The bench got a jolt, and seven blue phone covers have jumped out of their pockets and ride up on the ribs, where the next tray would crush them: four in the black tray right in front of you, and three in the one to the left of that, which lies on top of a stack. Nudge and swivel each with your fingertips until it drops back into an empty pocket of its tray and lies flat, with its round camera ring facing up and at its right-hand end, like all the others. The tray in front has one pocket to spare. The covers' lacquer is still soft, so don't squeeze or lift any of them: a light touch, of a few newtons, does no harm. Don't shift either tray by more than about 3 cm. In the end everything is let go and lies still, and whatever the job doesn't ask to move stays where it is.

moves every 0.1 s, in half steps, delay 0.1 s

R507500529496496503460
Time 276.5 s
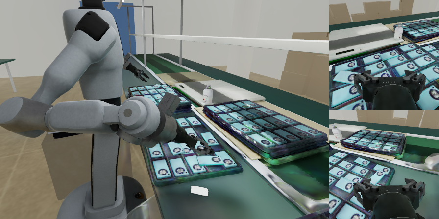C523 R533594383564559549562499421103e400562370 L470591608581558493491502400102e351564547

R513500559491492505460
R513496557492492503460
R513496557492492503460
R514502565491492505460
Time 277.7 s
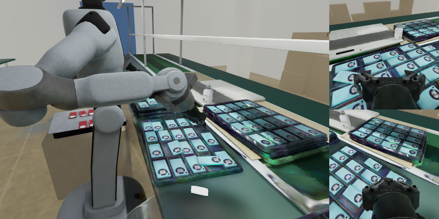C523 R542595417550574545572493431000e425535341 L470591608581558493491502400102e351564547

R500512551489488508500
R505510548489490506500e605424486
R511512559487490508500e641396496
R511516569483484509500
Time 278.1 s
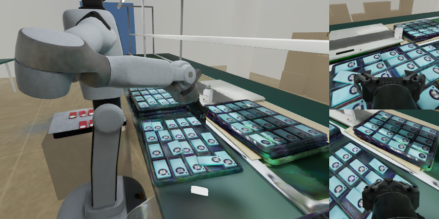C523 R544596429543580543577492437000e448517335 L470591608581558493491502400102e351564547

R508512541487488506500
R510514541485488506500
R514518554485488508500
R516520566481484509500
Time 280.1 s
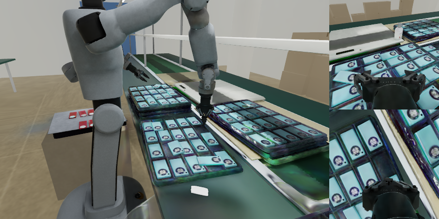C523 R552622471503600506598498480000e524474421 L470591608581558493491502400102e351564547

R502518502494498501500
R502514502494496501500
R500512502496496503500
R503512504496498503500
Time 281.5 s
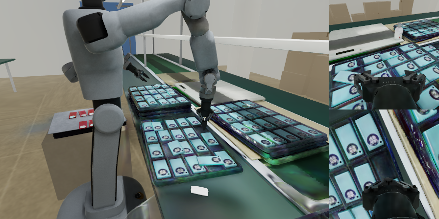C523 R553630472500600501599500484000e525480430 L470591608581558493491502400102e351564547

R503508493
R503506491
R505504481
R506502473
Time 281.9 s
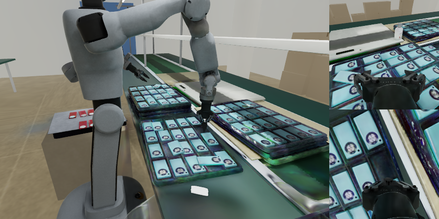C523 R553632471500600501599500484000e525481430 L470591608581558493491502400102e351564547

R507502469
R508500470
R508500470
R508500470
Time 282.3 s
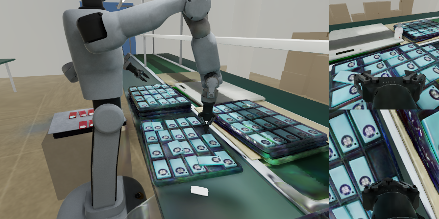C523 R554632466500600501599500484000e526481427 L470591608581558493491502400102e351564547

R508498474
R507498477
R505490483
R501482494
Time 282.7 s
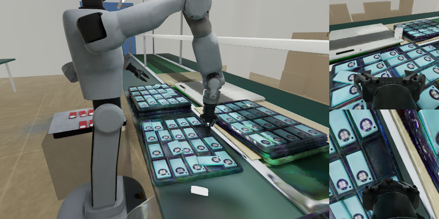C523 R555632461500600501599500484000e525480424 L470591608581558493491502400102e351564547

R502448500
R502422500
R506442501
R502480500
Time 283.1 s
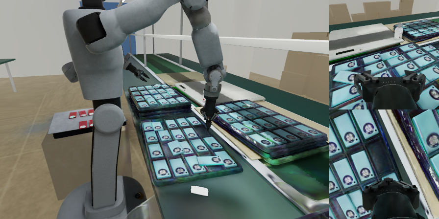C523 R556622461500600500599500484000e523473423 L470591608581558493491502400102e351564547

R496500499
hold
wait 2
R498498484500488500540
R495498470502478502540
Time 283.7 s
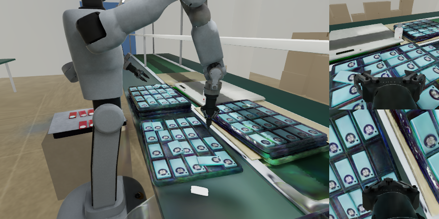C523 R556621461500600501599500486004e523471422 L470591608581558493491502400102e351564547

R493500457502472502540
R492500451502468502540
R490500449505468503540e497496456
R492500449505466503529e496500448
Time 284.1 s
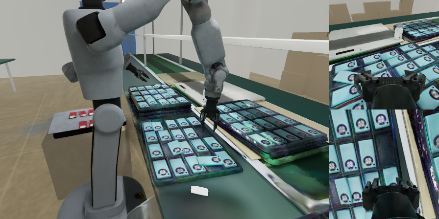C523 R554621453499600503600501509059e522470418 L470591608581558493491502400102e351564547

R490502449505466503513
R490502451505466503500
R492502447505466503500
R492504447504466501500
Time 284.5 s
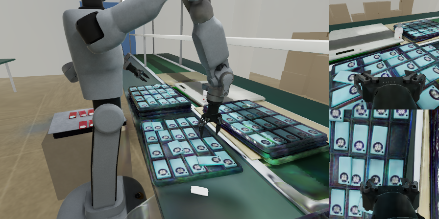C523 R552622443495600506594502535080e521469410 L470591608581558493491502400102e351564547

R492504447504464501500
R490506447505464503500e494504464
R494506446505466503500e496508462
R494508448505466503500
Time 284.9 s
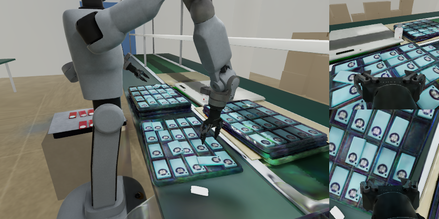C523 R550623432492599507580502559080e520469405 L470591608581558493491502400102e351564547

R494512446504466501500
R492514447504466501500
R490514451503468504500
R494512458502474502500
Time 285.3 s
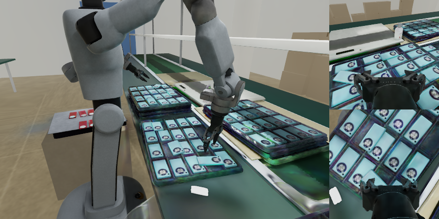C523 R549625422488599508562501579080e520471400 L470591608581558493491502400102e351564547

R497510466502478502500e498512474
R497506480502488502500e497510478
R500504488502492500500
R498504488502490500500
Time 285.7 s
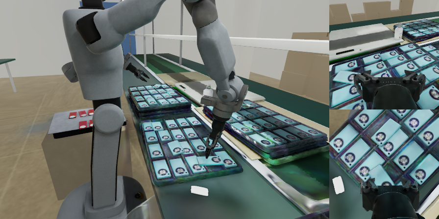C523 R548627416486599507550501586080e519473396 L470591608581558493491502400102e351564547

R498506484502490502500
R498506486502492502500
R500506488500492500500
R498504488500492500500
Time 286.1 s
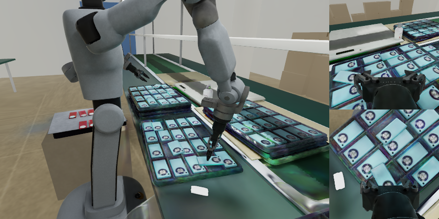C523 R548627413485599507544500590080e519473395 L470591608581558493491502400102e351564547

R496504488502494502500e497508480
R498504486502494502500e496510476
R499504494
hold
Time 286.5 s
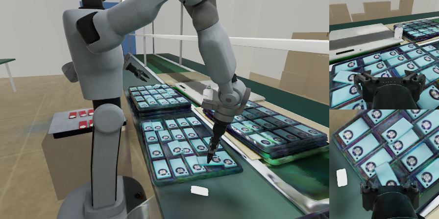C523 R547628411484598507540500592080e519475392 L470591608581558493491502400102e351564547

R501500504
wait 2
R502510500500498500500
R502520500500496500500
R500522498500500500500
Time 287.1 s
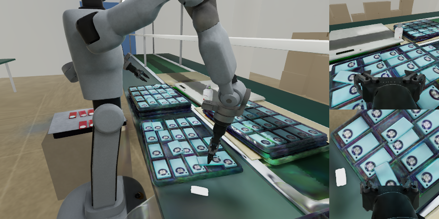C523 R547630411484598507539499592080e519476392 L470591608581558493491502400102e351564547

R500516500500504500500
R502510502500518500500
R502504502500528500500
R500502498498532500500e489506469
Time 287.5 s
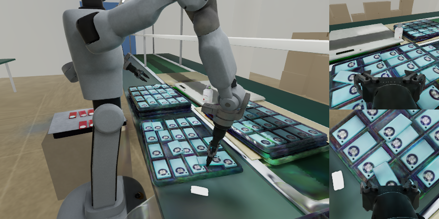C523 R548632411485598509546499589080e520478392 L470591608581558493491502400102e351564547

R499500496498536500500e489506465
R498500500502538500500
R498498498502536500500
R498498498500536500500
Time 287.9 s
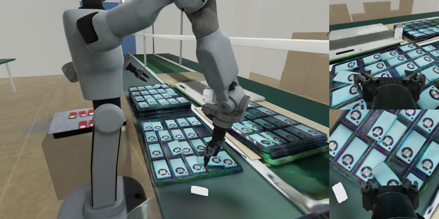C523 R548633411488599512568499573080e518479386 L470591608581558493491502400102e351564547

R498498498500536500500
R498498498500536500500
R498498498500536500500
R500498500500536500500
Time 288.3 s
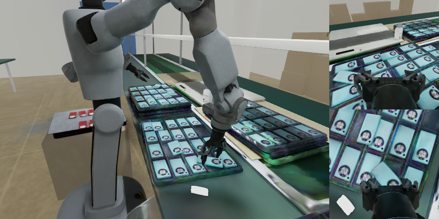C523 R547633410492599515585499552080e516479382 L470591608581558493491502400102e351564547

R500498500500538500500e482508464
R500498502500536500500e480510463
R501498504502536502500
R500498502502536500500
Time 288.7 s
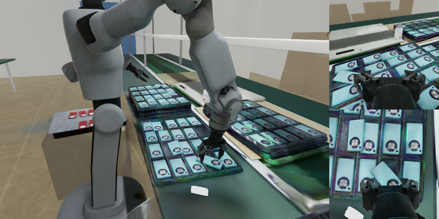C523 R548633410496599517596499527080e513480376 L470591608581558493491502400102e351564547

R500498502500538500500
R499498504500536500500
R503498504500536500500
R503498504500536500500
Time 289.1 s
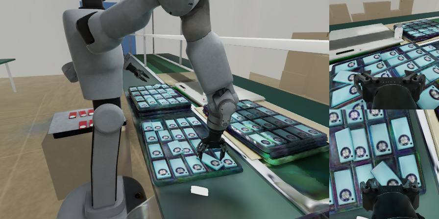C523 R548633410501599517600499500080e510481371 L470591608581558493491502400102e351564547

R505498503502536500500
R503498506502536500500e479516469
R501498504500536500500
R497500507502536500500
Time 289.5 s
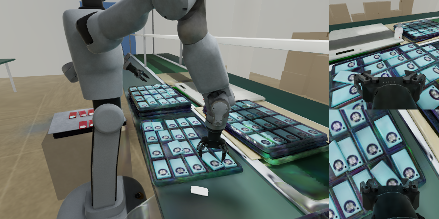C523 R549633411506599516596499473080e507484366 L470591608581558493491502400102e351564547

R497500505502536502500
R494500501500532502500
R498500502500526500500
R497494505500512500500e503486508
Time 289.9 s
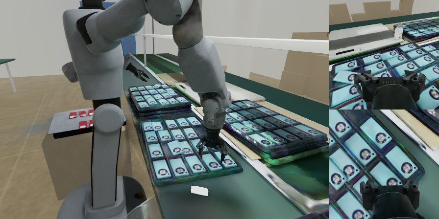C523 R549632411509599514587499450080e504485362 L470591608581558493491502400102e351564547

R496486503e506474515
R500450500
R500422500
R505444503
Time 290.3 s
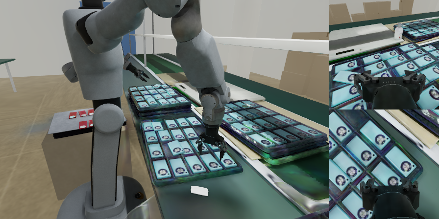C523 R548626411509599514585499447080e503481363 L470591608581558493491502400102e351564547

R503480504e497480505
R496500499e505488509
hold
hold
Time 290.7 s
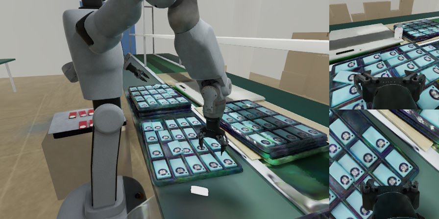C523 R549622411510599514585499447080e500477362 L470591608581558493491502400102e351564547

hold
R474500516500490500522
R451500534500480500522
R458500529502484502516
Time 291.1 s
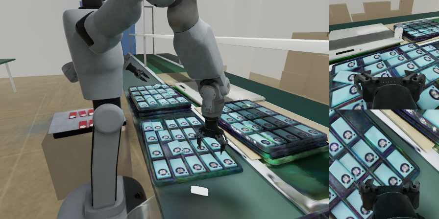C523 R546622413510599514587499451092e500477363 L470591608581558493491502400102e351564547

R460502528502484502505e515476530
R449504534500478500500e520472537
R443504535498478502500
R443506535500478502500
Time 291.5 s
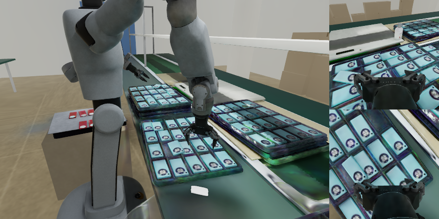C523 R537622420507598516593499464102e503473367 L470591608581558493491502400102e351564547

R441508539500476500500
R435510540500476502500
R436514542500476502500e526498534
R438516542500476502500e530502538
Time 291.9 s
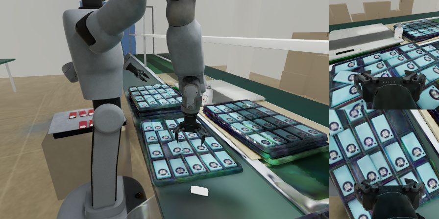C523 R526624427505598517598499479102e505472370 L470591608581558493491502400102e351564547

R439516540500476502500
R462510526500484502500
R467510521500488502500
R471512521500488500500
